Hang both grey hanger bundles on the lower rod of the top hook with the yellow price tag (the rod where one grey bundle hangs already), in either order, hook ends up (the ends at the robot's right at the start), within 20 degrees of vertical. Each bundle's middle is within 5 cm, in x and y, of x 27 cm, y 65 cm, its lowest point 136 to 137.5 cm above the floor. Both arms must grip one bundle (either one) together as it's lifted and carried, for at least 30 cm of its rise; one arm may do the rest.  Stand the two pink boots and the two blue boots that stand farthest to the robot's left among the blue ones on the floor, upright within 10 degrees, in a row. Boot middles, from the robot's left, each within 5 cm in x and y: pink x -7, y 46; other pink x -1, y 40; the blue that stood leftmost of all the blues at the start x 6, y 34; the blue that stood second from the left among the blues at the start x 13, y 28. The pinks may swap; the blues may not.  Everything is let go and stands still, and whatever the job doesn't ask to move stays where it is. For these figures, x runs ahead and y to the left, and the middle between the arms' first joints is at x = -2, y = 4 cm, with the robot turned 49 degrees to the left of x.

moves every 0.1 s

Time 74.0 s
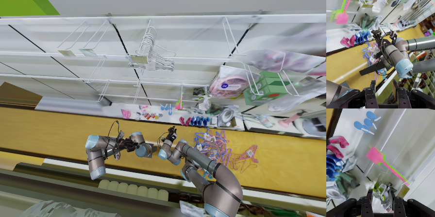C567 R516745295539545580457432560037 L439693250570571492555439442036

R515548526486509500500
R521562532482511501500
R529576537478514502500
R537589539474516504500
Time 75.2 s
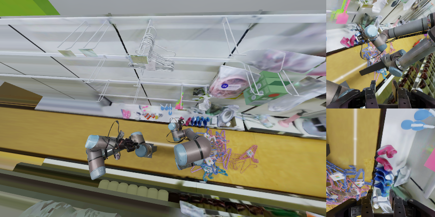C567 R545807314546587520500478598037 L439693250570571492555439442036

R551597494479525526500
R553605488479529531500
R553609483481533536500
R549608479485535540500
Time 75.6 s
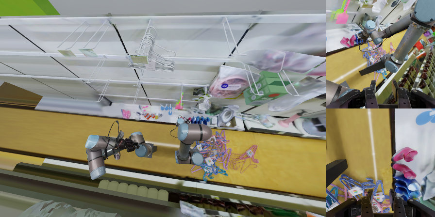C567 R558831312526596495525499597037 L439693250570571492555439442036

R542601477489537542500
R535593478494538543500
R529583480499539542500
R523572484503540540500
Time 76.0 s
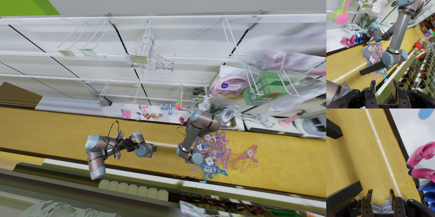C567 R567854306488598485551519584037 L439693250570571492555439442036

R520561489507540538500
R517551494510539535500
R516542499512537531500
R515534502513535527500
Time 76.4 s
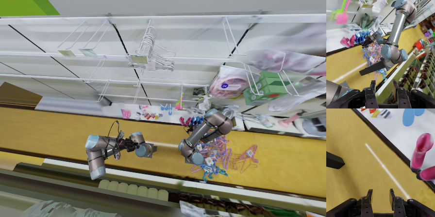C567 R571868304456590500567533566037 L439693250570571492555439442036

R515526505514532523500
R514520506513529520500
R514515507512525516500
R512511506510520512500
